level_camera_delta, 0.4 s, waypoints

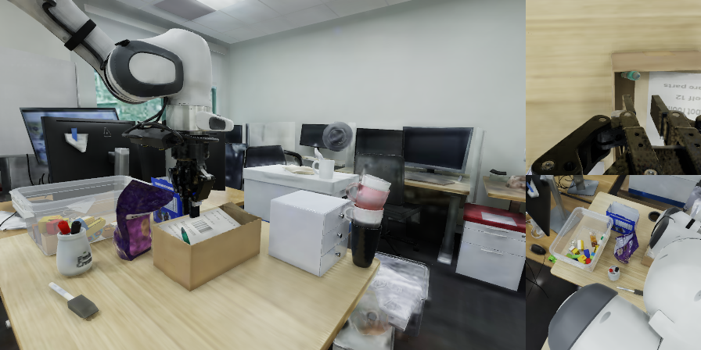R -149 183 526, -1 100 1, -76 -1 65, 23. Camera 360, 1 19 98, 100 -3 0

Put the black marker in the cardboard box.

R324475499491531502512
